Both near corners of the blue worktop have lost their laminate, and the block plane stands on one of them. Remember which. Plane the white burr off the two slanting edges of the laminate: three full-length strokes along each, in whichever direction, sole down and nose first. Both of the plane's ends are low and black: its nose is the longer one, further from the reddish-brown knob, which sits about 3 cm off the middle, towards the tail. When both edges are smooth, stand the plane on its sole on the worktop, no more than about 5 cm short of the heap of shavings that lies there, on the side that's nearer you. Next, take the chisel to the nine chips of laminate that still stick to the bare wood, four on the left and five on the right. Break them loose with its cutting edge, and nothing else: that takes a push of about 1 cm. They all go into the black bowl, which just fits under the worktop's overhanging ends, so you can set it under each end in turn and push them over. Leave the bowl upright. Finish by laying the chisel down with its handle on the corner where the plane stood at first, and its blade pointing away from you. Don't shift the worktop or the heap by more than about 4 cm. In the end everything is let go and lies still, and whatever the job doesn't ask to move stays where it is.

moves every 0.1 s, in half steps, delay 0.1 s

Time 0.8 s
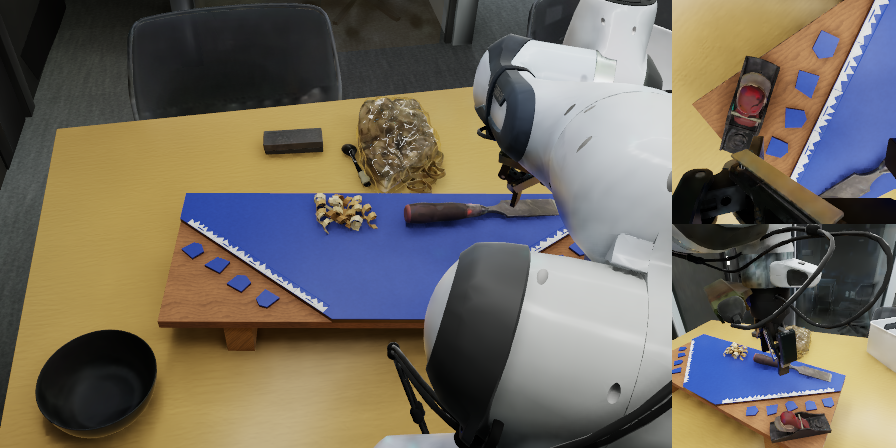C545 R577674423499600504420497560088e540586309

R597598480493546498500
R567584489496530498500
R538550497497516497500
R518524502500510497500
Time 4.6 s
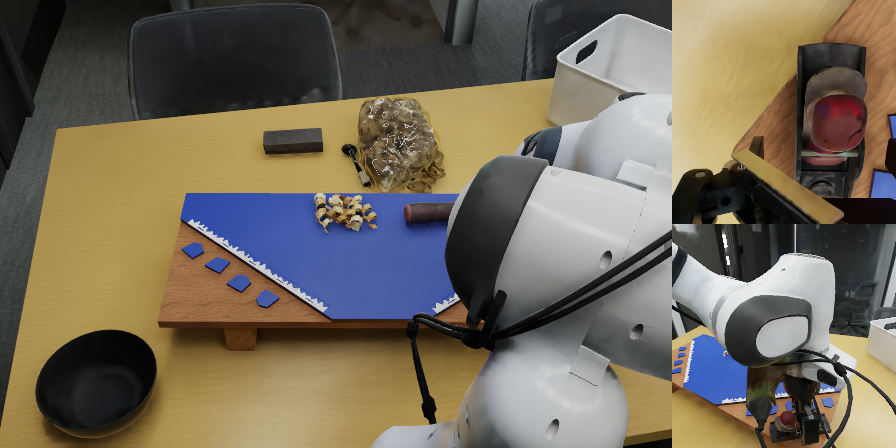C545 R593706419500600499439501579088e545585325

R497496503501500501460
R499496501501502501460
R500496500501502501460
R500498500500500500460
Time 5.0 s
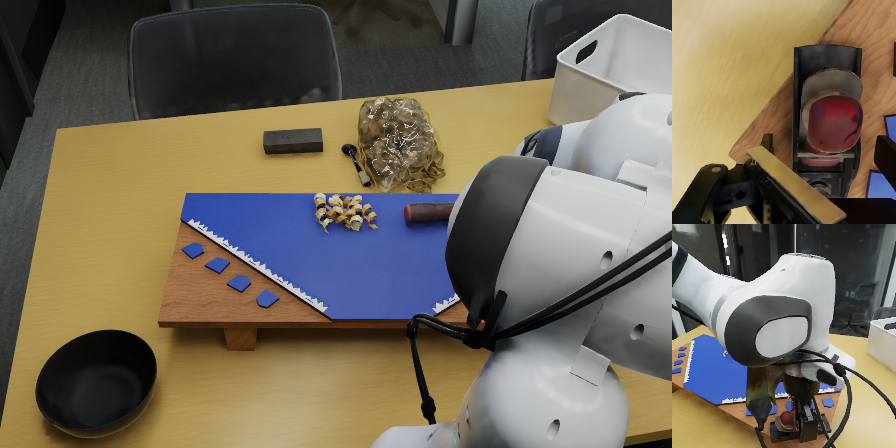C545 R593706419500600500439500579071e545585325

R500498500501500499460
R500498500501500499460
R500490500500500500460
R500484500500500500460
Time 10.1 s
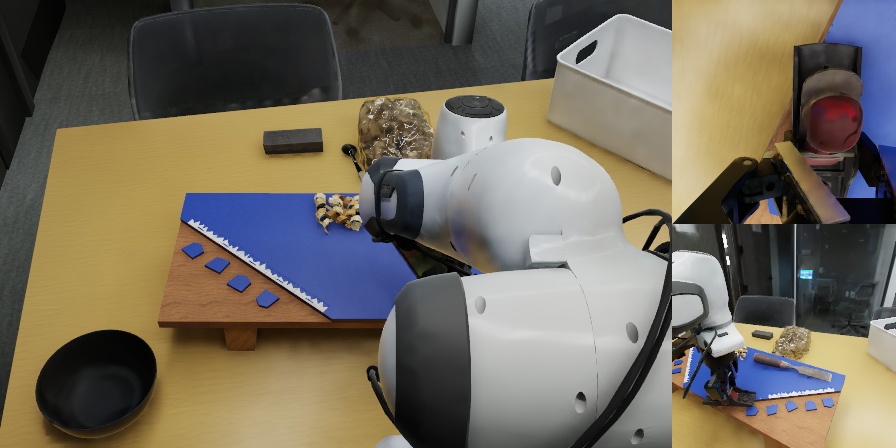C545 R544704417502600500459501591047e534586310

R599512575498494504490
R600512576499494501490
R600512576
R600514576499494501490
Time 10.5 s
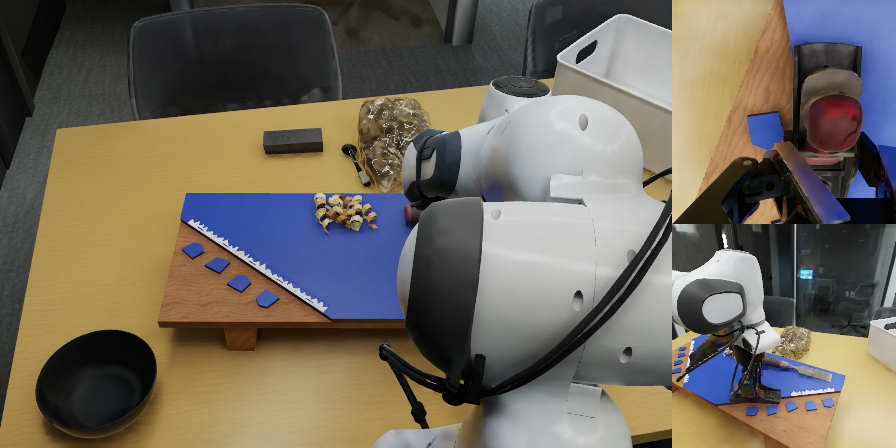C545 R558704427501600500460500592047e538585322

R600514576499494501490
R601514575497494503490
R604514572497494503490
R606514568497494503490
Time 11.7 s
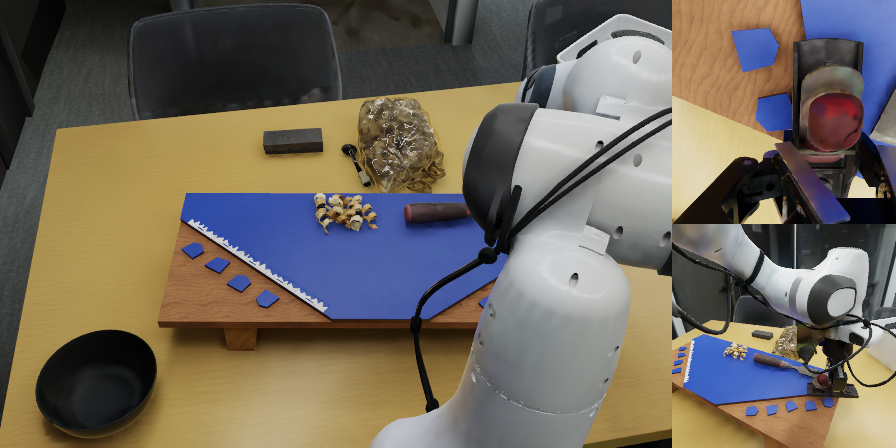C545 R605705456503600500459501591047e553594355

R544508538498496507490
R533506532498496507490
R519482523498496507490
R511456517498494507490
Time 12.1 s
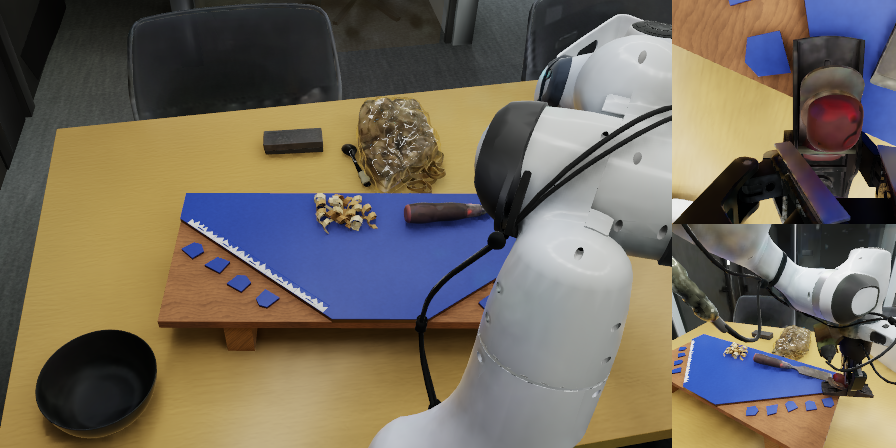C545 R613705461503600500460502591047e557598361

R489444503498494507490
R469438491500494508490
R425438459501494507490
R384434431501494507490
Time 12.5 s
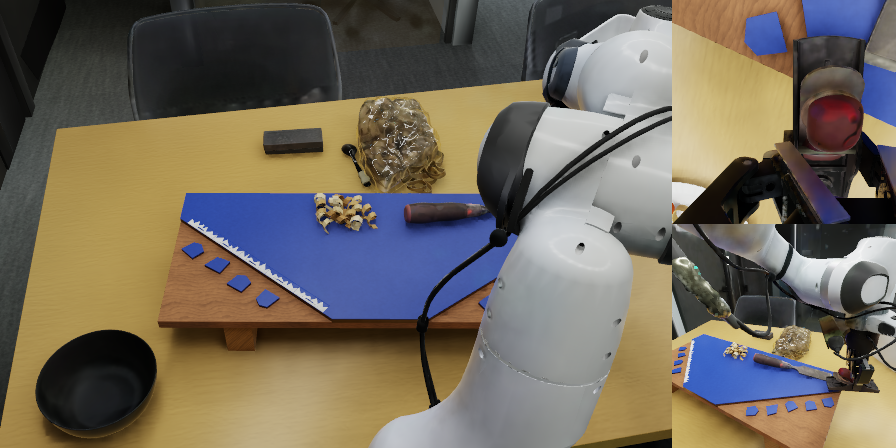C545 R615700463503600499460502591047e557598362

R341444403501496507490
R313454377500498506490
R301468358
R303482348
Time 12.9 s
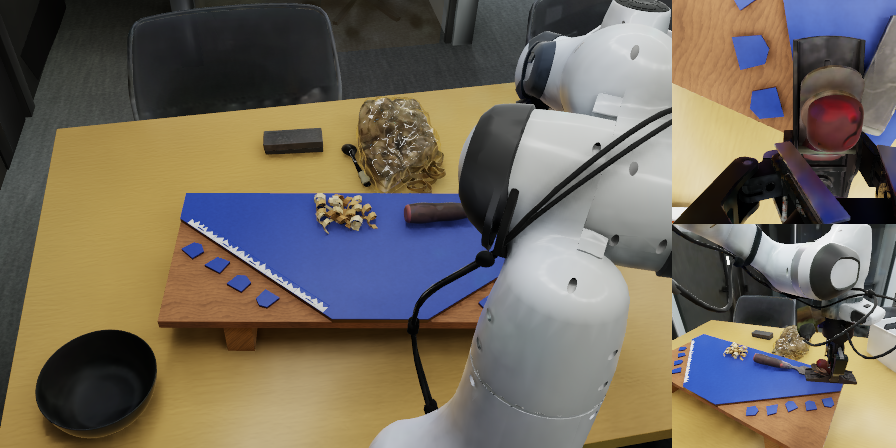C545 R597694455501600498458502591047e551592351

R311492345
R317500348
R323504351507498499490
R325508354507500499490
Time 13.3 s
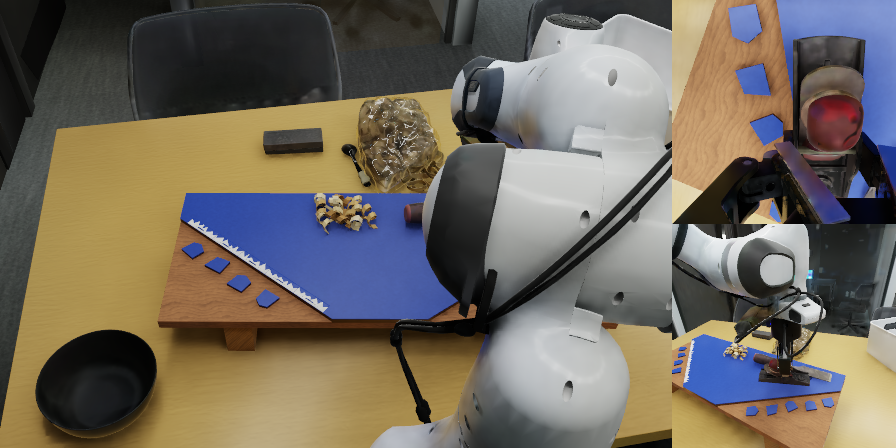C545 R567693435500600496458504590047e541586329

R328510357508500500490
R327510361510500502490
R331514366508502503490
R335518370508502503490
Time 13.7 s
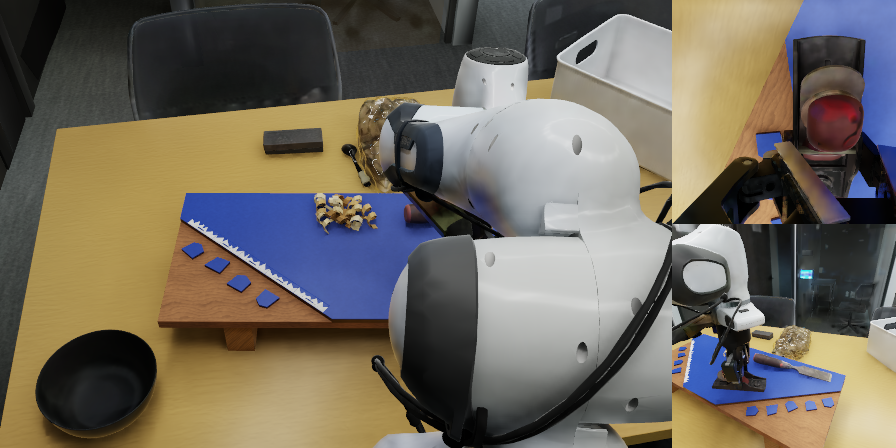C545 R542695418502600496457505590047e535586310

R370526392508502503490
R403532413507502504490
R452532446508502506490
R482530473507502507490
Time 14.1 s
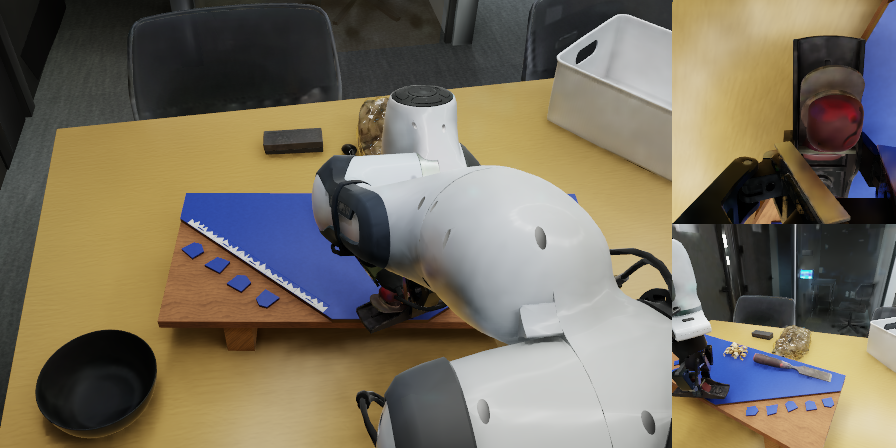C545 R526698407503600497456504590047e533589298

R497522489506504506490
R499516496504502507490
R497510497504502507490
R496508496504502507490
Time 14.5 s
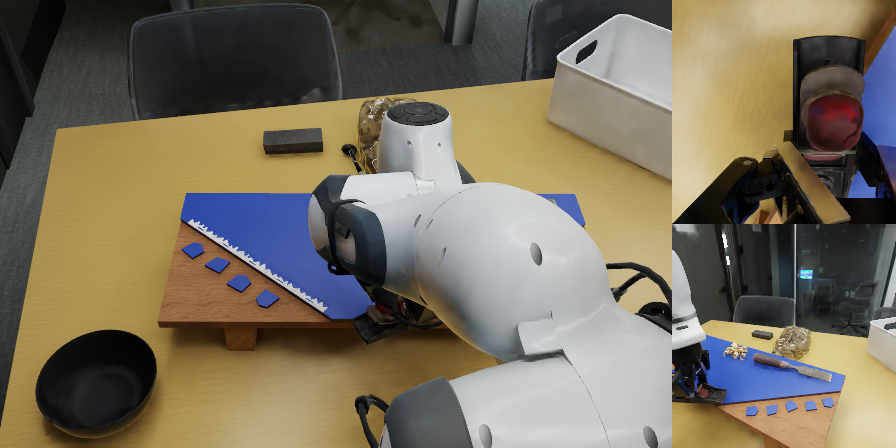C545 R526701405503600498457503590047e533589296

R494508494501502507490
R496508493501502507490
R494508494501502507490
R494506494501502507490
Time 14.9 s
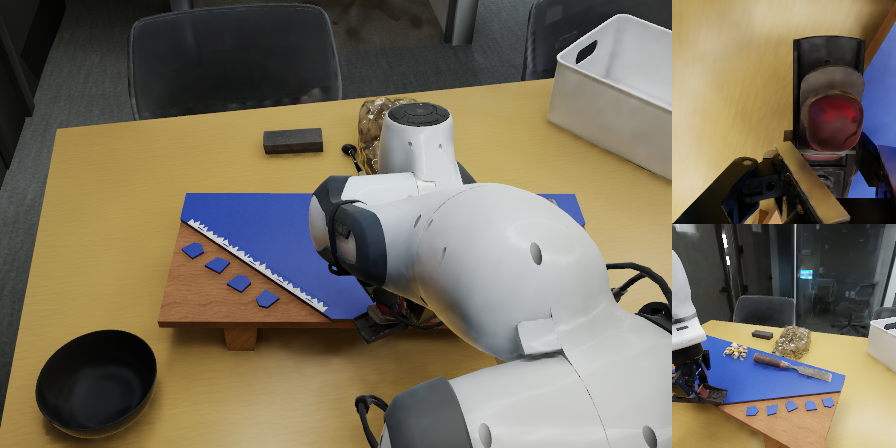C545 R526701405503600499457503590047e533589296

R494506494501500507490
R496504496
R496500496
R497498497
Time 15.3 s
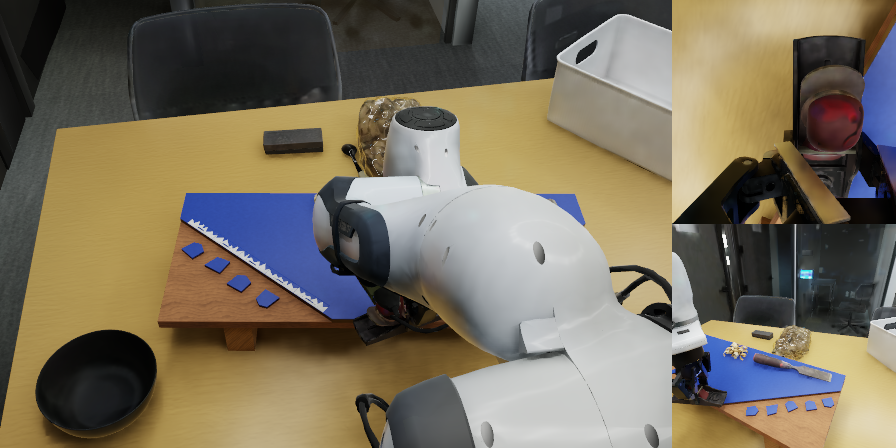C545 R526702405501600499459502591047e533589296

R496496498
R496496498
R497496497
R499498499
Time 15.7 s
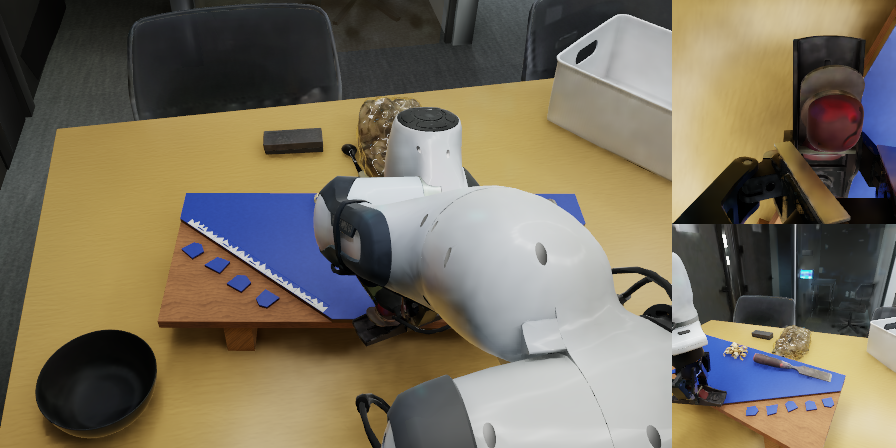C545 R525702405500600499457501590047e533589296

R500498497
hold
hold
hold
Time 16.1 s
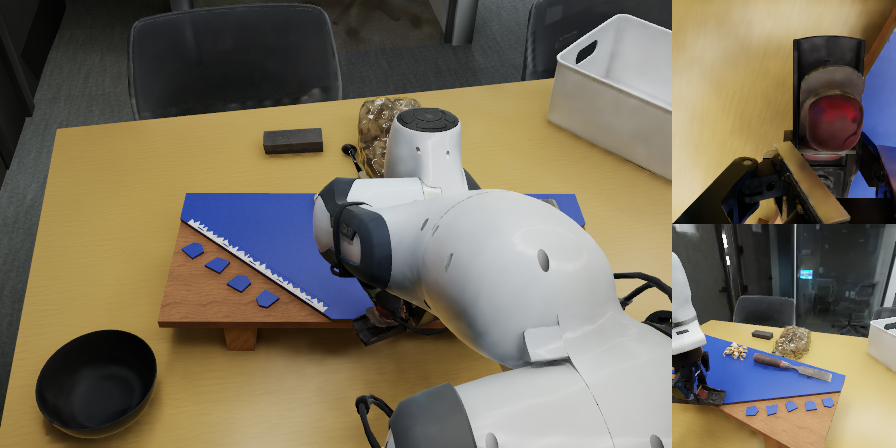C545 R525702405500600499457500590047e534590295

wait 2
R511506506
R520512512497500497490
R529516519
R539520526
R553522538
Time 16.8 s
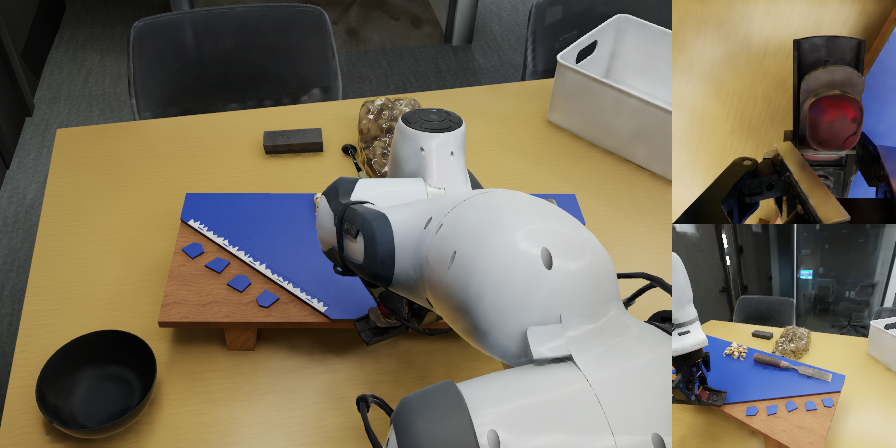C545 R526702405499600499457500590047e534589295

R564522544
R576518557
R585514566496500496490
R599512577496500496490
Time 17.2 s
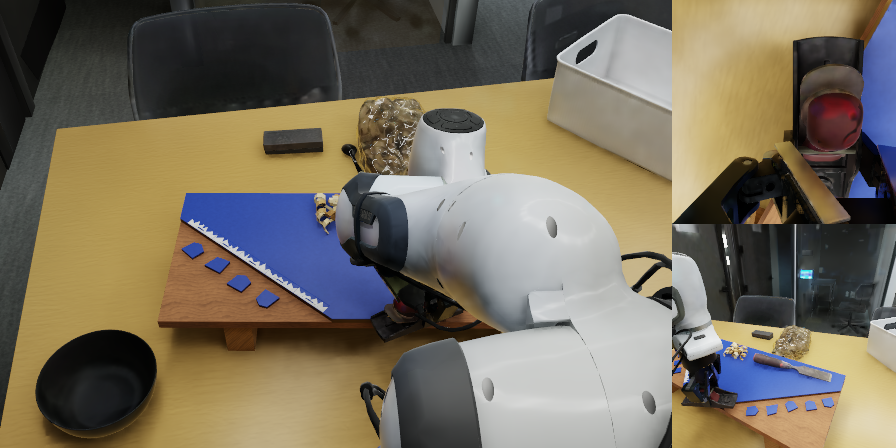C545 R533704409499600500458499591047e534588301

R608512585496500496490
R618512592494498494490
R624514598494498494490
R626514601493498496490
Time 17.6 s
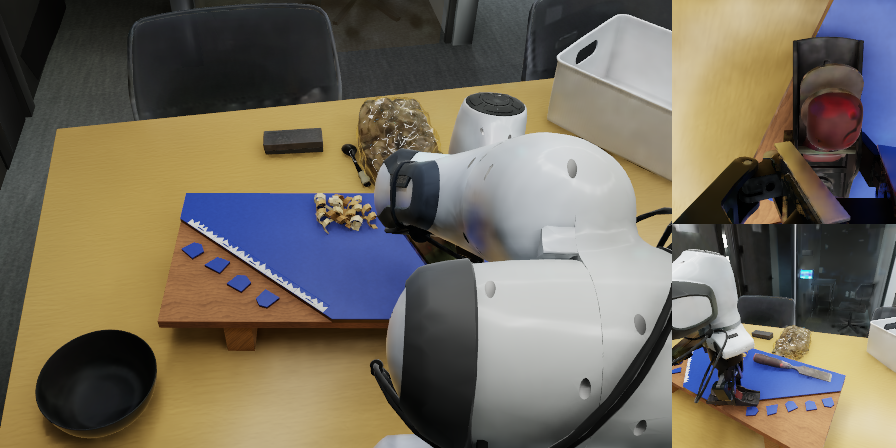C545 R547704418499600501458499591047e536586311

R628514602493498496490
R629516601493498496490
R629516601494498494490
R629516598493498496490
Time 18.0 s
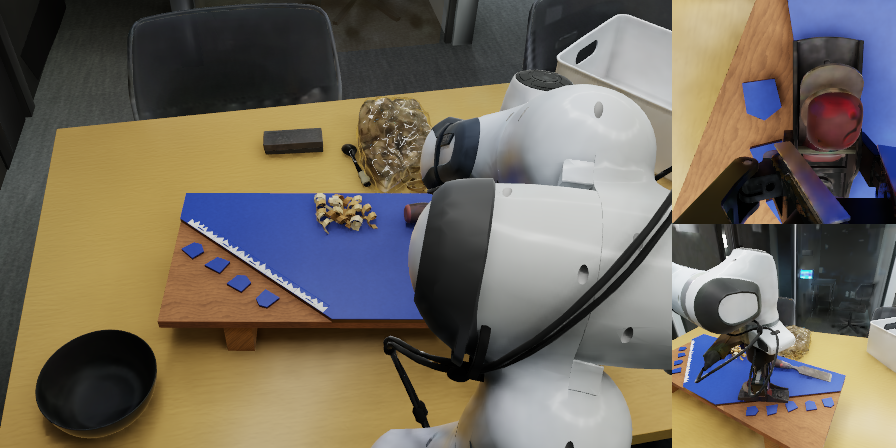C545 R564704430499600501459499591047e540585326

R632514595493496496490
R634514591493496496490
R634514588492498497490
R632514584492498497490
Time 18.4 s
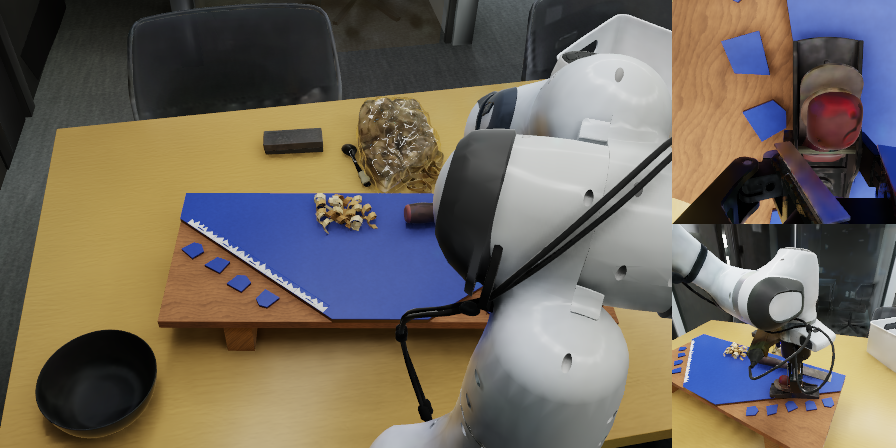C545 R582704443500600502458498591047e546588340

R631512585490498498490
R618512578490498498490
R606514573492498500490
R589514564490498501490
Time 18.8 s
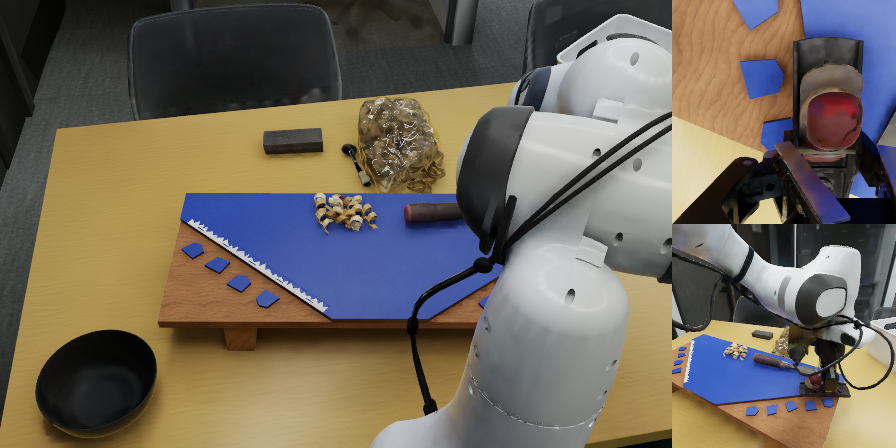C545 R600704453502600502458499591047e552592352

R574514557491498503490
R560514548493500504490
R549512539494500503490
R536488529494500503490
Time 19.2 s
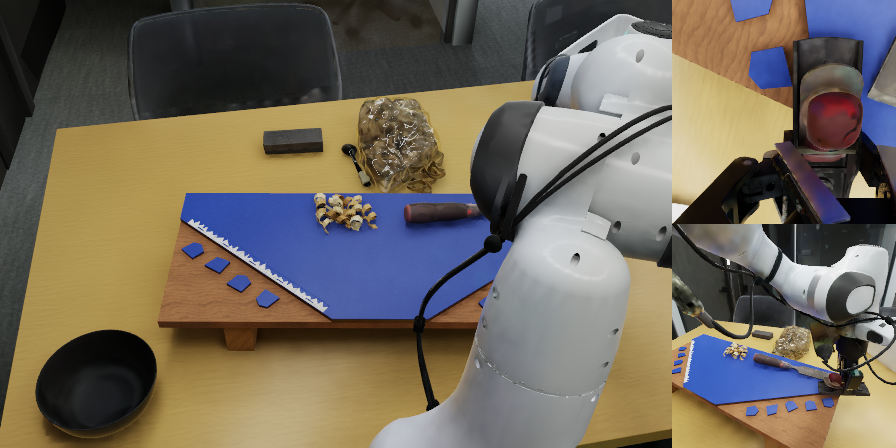C545 R611704460502600501458500591047e556597360

R526464522494500503490
R504454507494500503490
R486454494494500503490
R442458462494500503490
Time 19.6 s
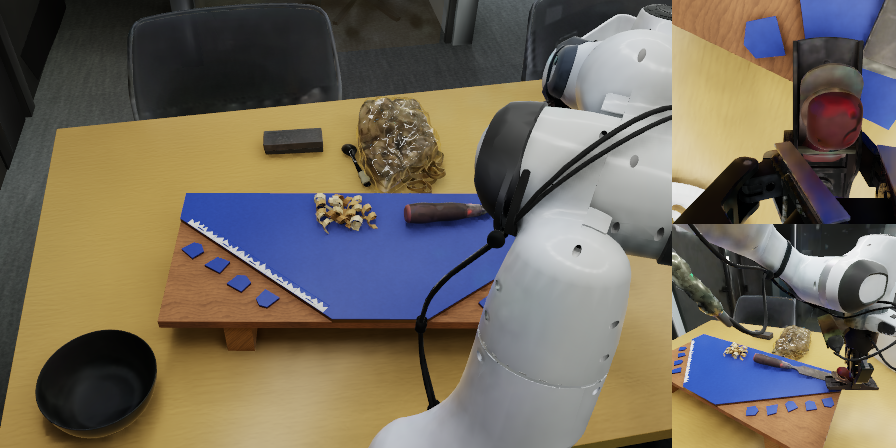C545 R614699463502600501458500591047e557598361

R403456435494500503490
R361466406494500503490
R335474381494502503490
R324488364494504500490
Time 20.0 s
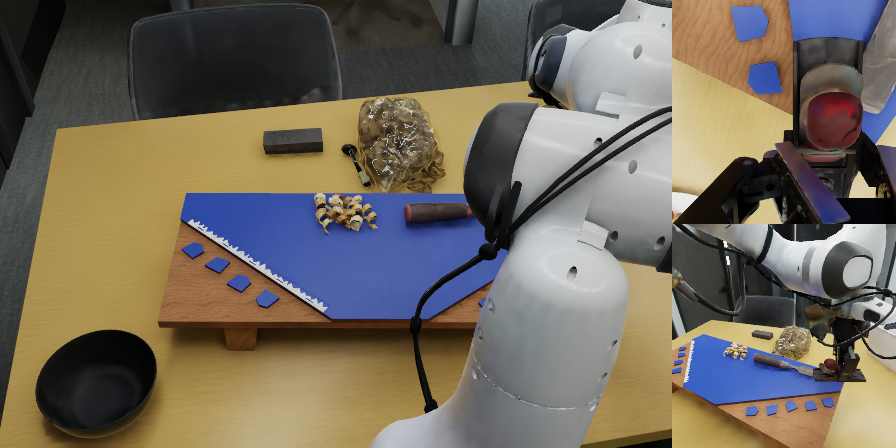C545 R603693458500600500456500590047e552593354

R324498356494504497490
R330508356497504494490
R337512360500504492490
R342516363502504490490
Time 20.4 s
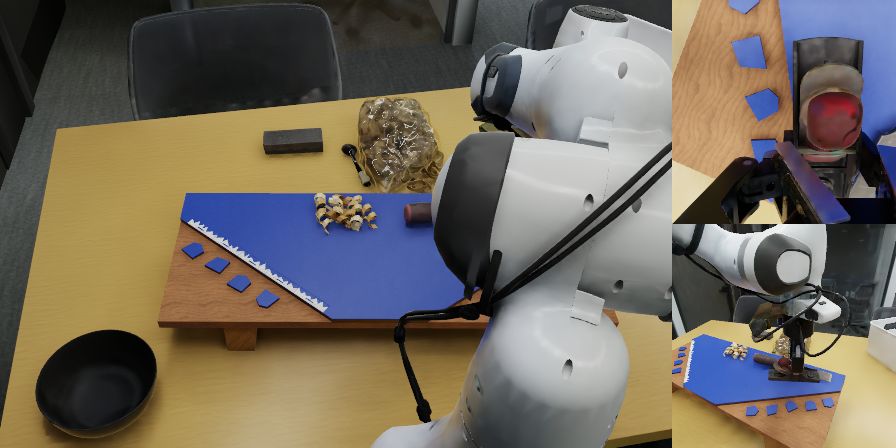C545 R575691441497600497455501590047e544587335

R345516366502506490490
R346516370503506492490
R347516375503506492490
R350520380504506493490
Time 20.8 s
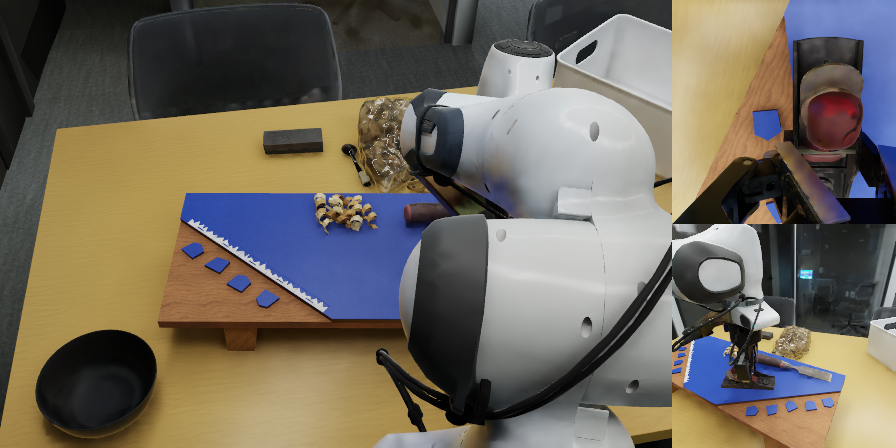C545 R547694421498600496455503589047e537586312

R354522385506506494490
R388528408506508494490
R420532430506508494490
R466530464504508496490
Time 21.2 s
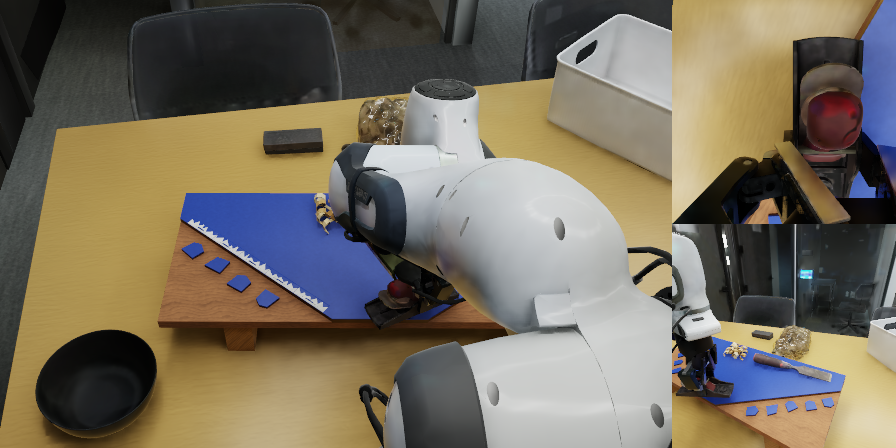C545 R528697407499600496454503589047e534588298

R496528490503508497490
R510522504503508497490
R511516512501508499490
R511512512500506497490
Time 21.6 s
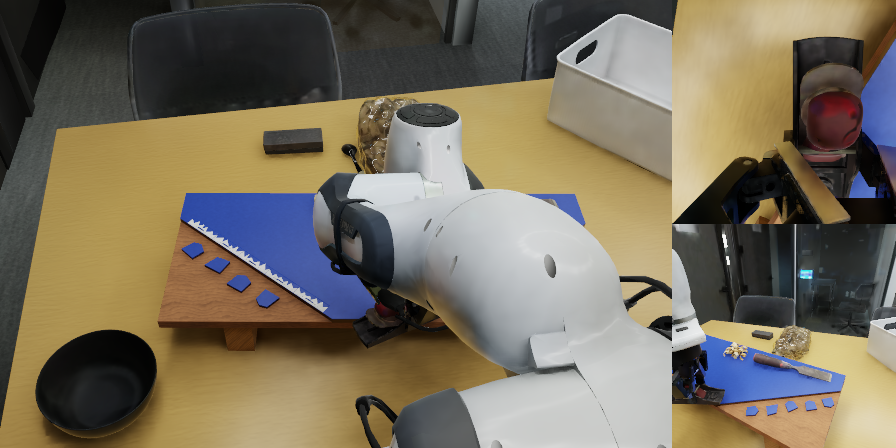C545 R525700404500600498455502589047e534590294

R508508512500506497490
R508508512500506497490
R507508510500506497490
R508508509499506499490
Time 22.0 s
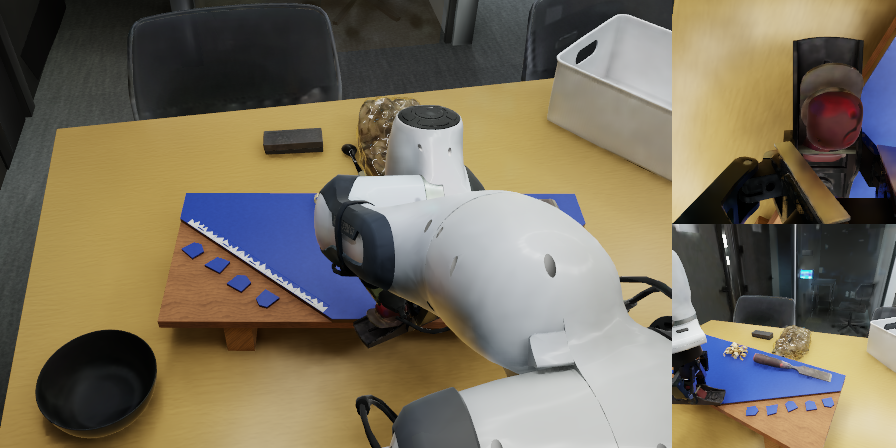C545 R525701404500600499455501589047e534590294

R508508509499506499490
R507506507499506499490
R504504507
R500502506
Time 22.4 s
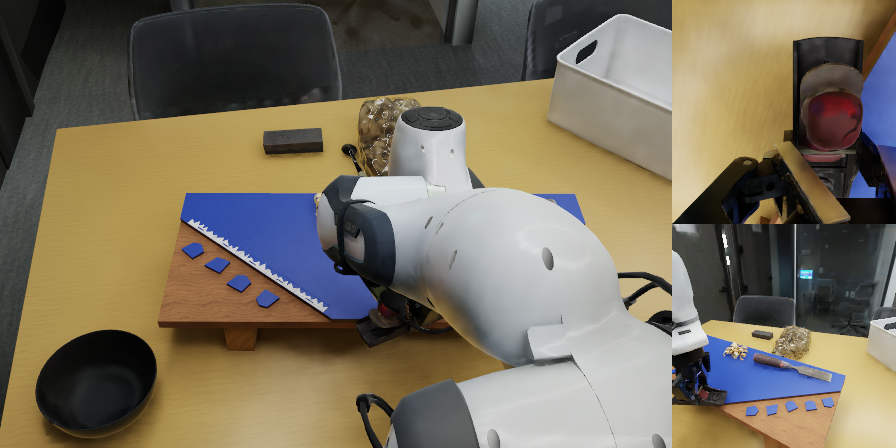C545 R526702404500600498457501590047e534590295

R500498506
R498496504
R498494504
R500494503
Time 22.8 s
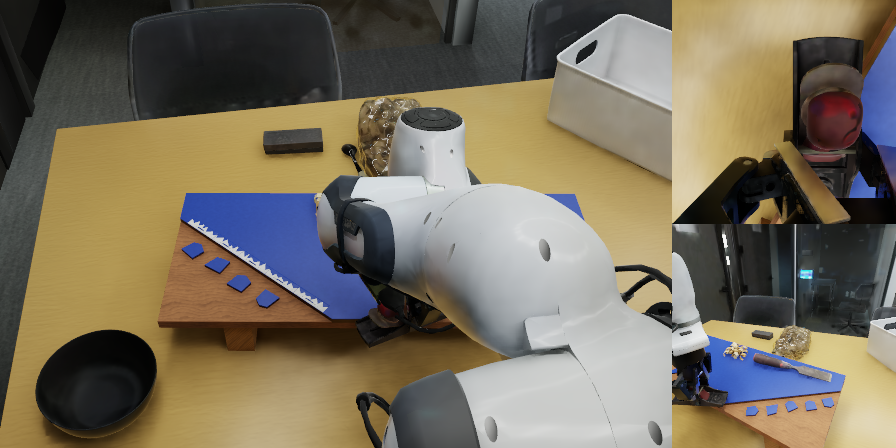C545 R526702405500600498458501591047e534589296

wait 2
R503500497
R502500496
R502500496
R507506499
R511512503
R521516510
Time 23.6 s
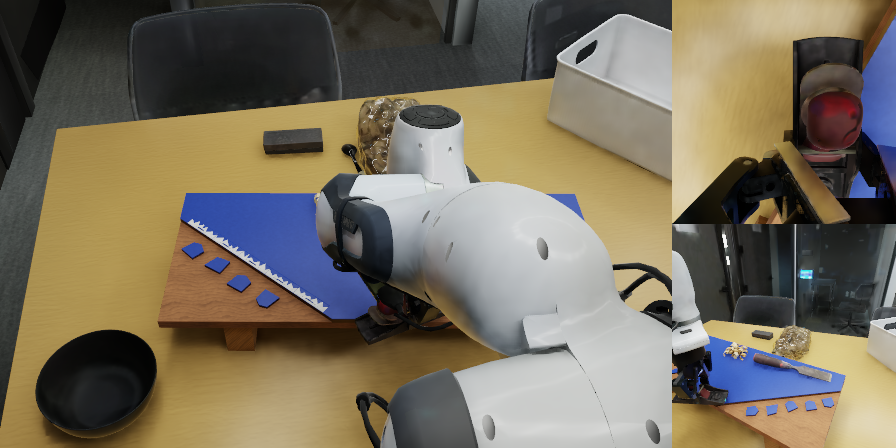C545 R526702406500600499458501591047e533589297

R528518518
R540516531
R550514541
R565512551
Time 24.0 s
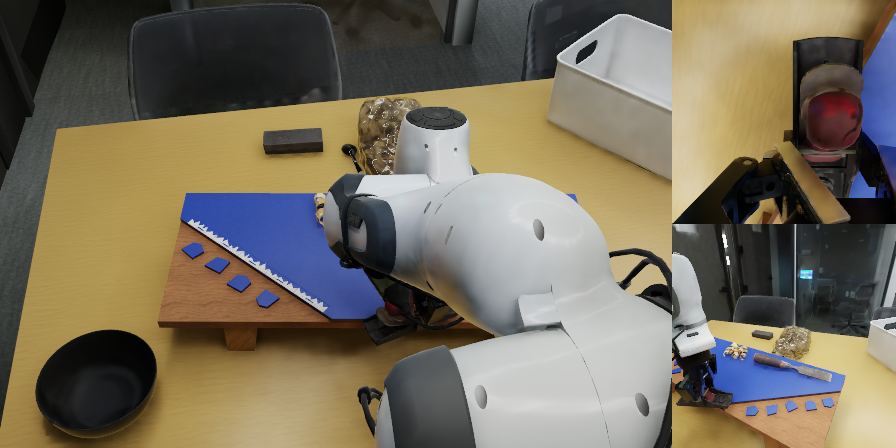C545 R531704408501600497460503591047e533588301

R575512558
R587510569501494501490
R594510576501494501490
R604510583501494501490
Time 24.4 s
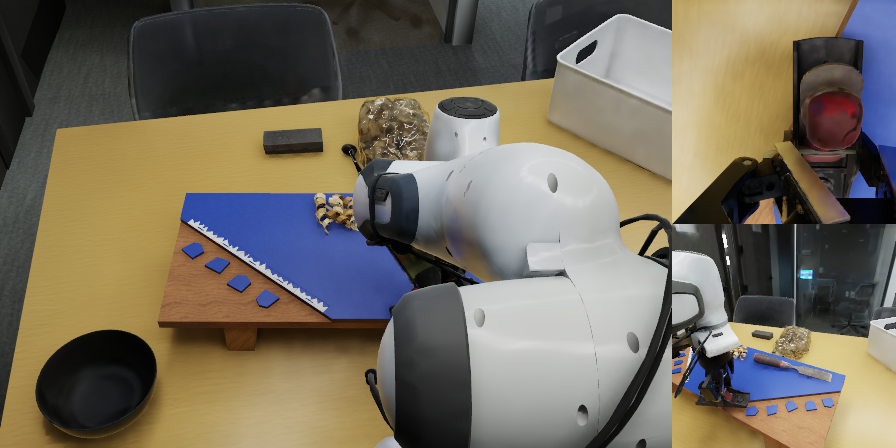C545 R541705414502600498460503592047e534586308

R608510588501494501490
R614510590500494503490
R615510592500494503490
R615510592501494501490
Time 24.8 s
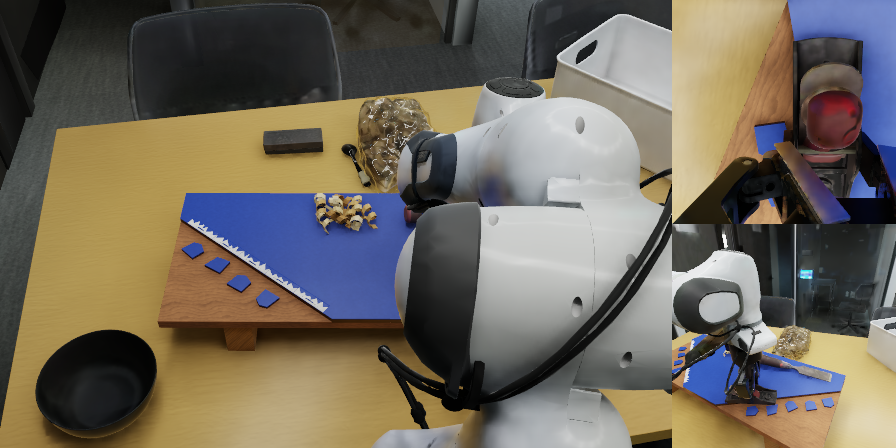C545 R557705425501600498460502592047e538585321

R615510592500492500490
R617510591500492500490
R617508588500492500490
R620508585499494501490
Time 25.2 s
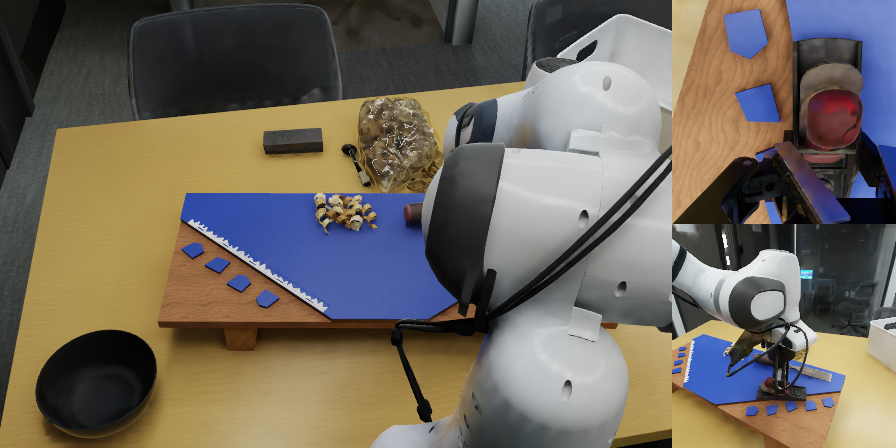C545 R575705438501600499460501592047e543587335

R621508581497494500490
R621508578496494501490
R618508578496492501490
R607506572497492503490
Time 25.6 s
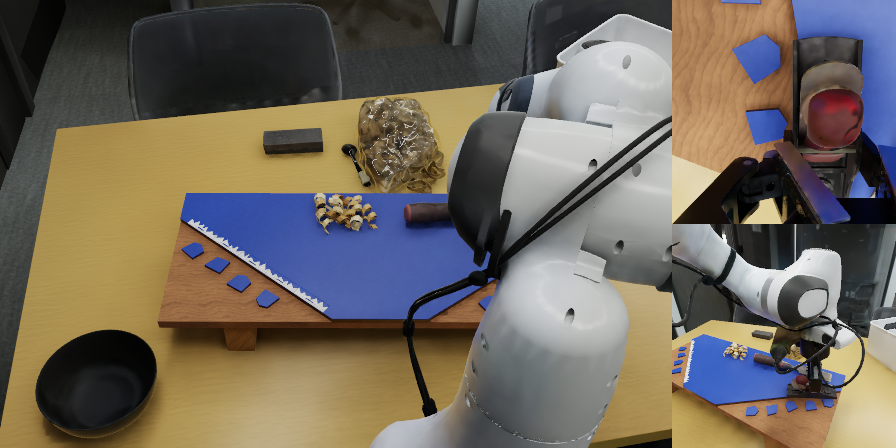C545 R593705449502600499460502592047e549590348

R595506567497494503490
R500500500500500500490
R500500500
R488500490
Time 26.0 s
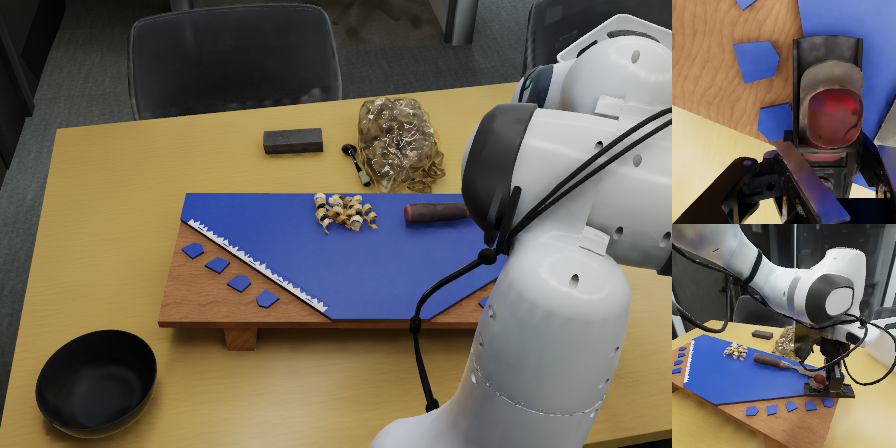C545 R601705454503600499461502592047e553593354

R486500491
R486500491
R494500500500494503490
R503500509497490506490
R515500519497490506490
R526500525498492504490
R536500529500494506490
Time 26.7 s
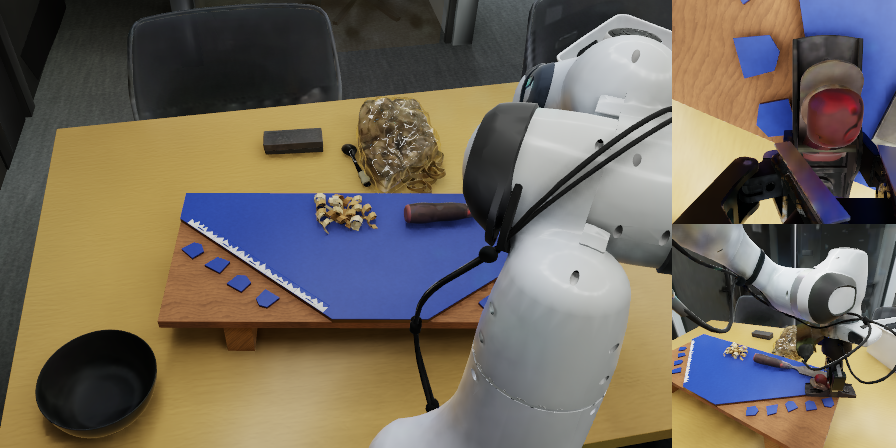C545 R603705455502600498459503591047e553594356

R539500529500494506490
R539500529500494506490
R537500531500494506490
R530478529501496504490
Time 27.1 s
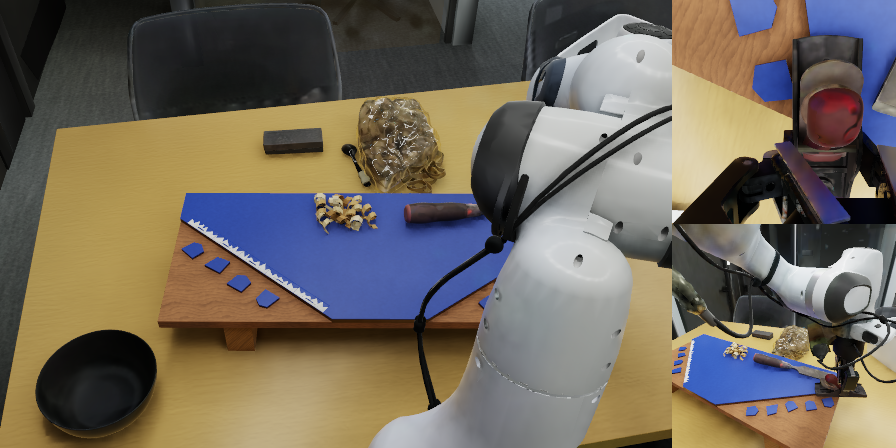C545 R609705458503600497459503591047e556597360

R523456527501496504490
R498446513501490504490
R476442498503486506490
R429442469501468507490
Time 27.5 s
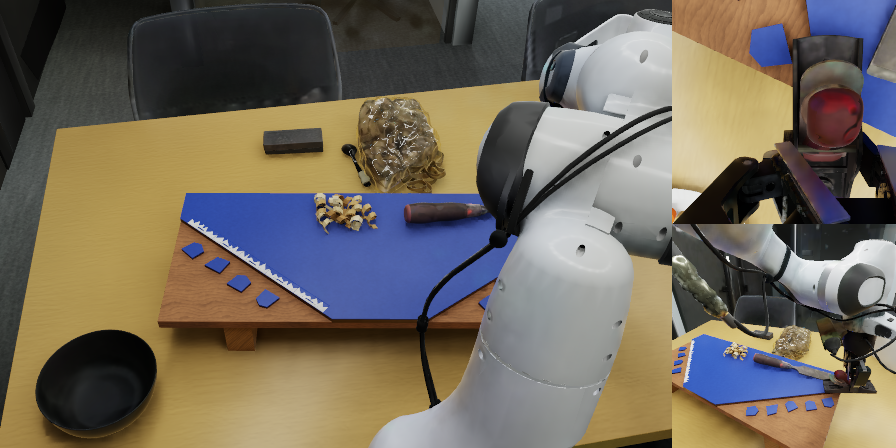C545 R614701461503600497458504591047e557598362

R387438442501452507490
R342446413503428506490
R316454388503410506490
R308470371503394503490
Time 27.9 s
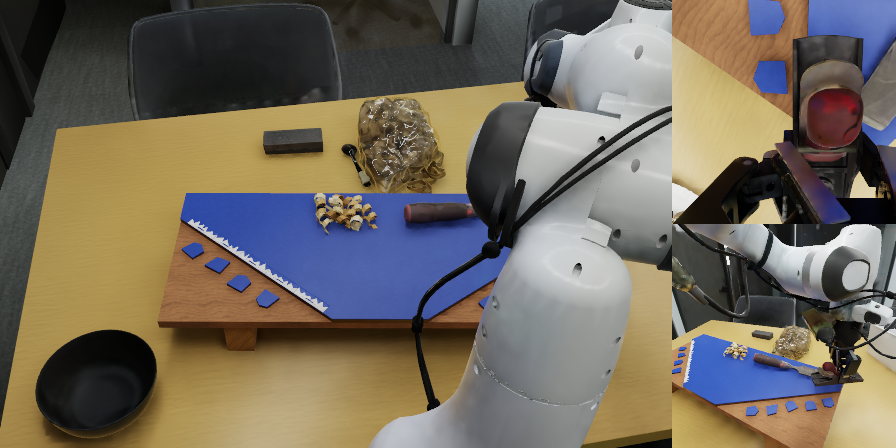C545 R602695458501600497439503579047e553594355

R312482364504384502490
R324492367507378502490
R333500371508374500490
R339504377510374502490
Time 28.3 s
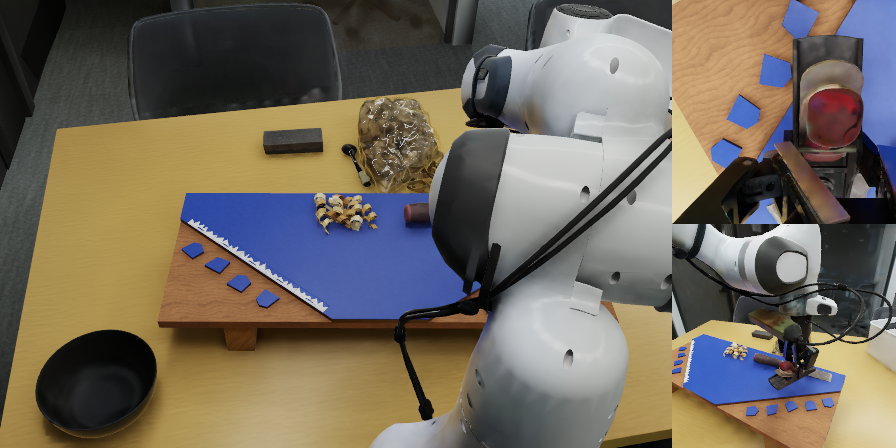C545 R574692443499600496406501534047e543587337

R342504380510372502490
R340506381510374502490
R337506384510374504490
R333508383510380504490
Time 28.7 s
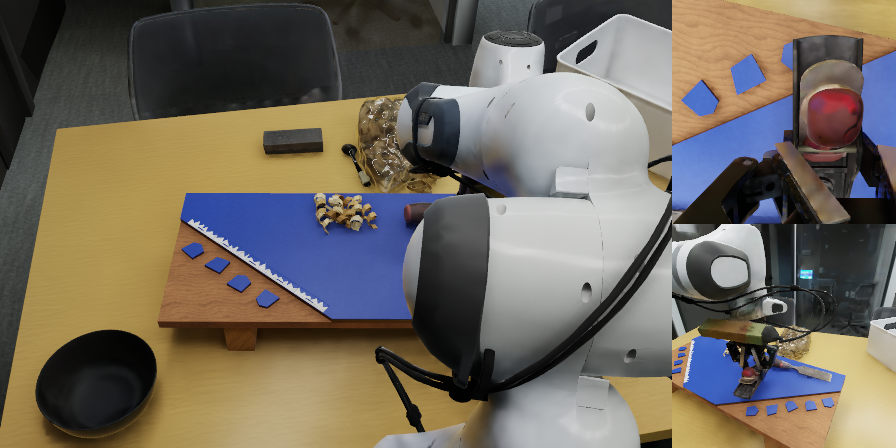C545 R551693428501600495404499473047e538585320

R330510383510384507490
R333516386510400507490
R336520388508414509490
R365526410508438509490
